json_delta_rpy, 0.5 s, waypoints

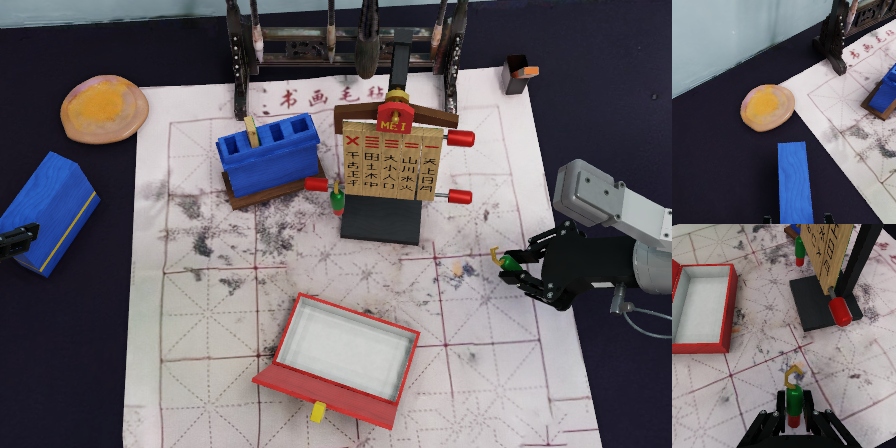R 439 -151 66, 27 67 -69, 93 -37 0, 15. L 506 366 109, 56 -31 -77, -49 -87 -1, 51. Camera 164 52 808, 41 -3 -91, -6 -100 0

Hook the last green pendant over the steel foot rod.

{"right": {"position": {"x": 34.2, "y": 21.2, "z": 8.4}, "rotation": {"roll": 23.8, "pitch": -8.9, "yaw": -1.9}, "grip": 0.00}, "left": {"position": {"x": -0.1, "y": 0.1, "z": -0.3}, "rotation": {"roll": 0.0, "pitch": -0.1, "yaw": 0.0}}}
